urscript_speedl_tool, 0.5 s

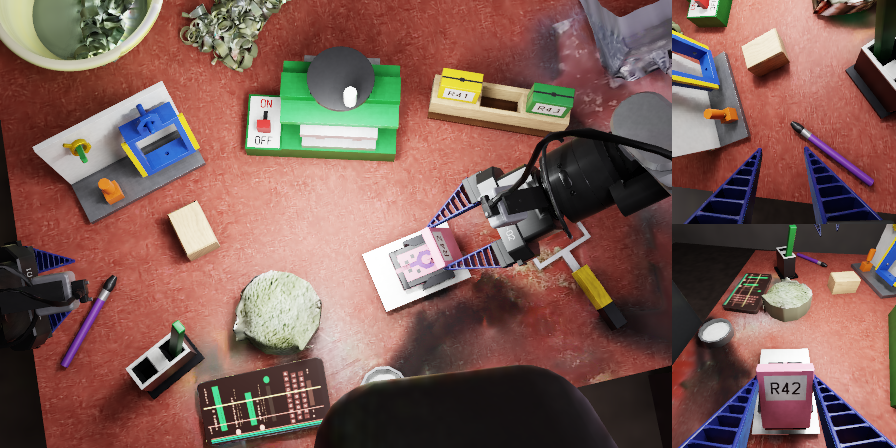R 133 1031 216, -81 48 -33, -38 0 93, 54. L -327 1025 170, 45 82 36, 19 31 -93, 45. Camera 1120, 0 97 23, 100 0 0

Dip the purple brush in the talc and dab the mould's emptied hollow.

speedl(in_tool([0.000, 0.000, 0.000, 0.00, 0.00, 0.00]), a=5) # right
rq_move(223) # right
speedl(in_tool([-0.044, 0.085, -0.006, 0.33, 0.14, -0.99]), a=5) # left
rq_move(155) # left
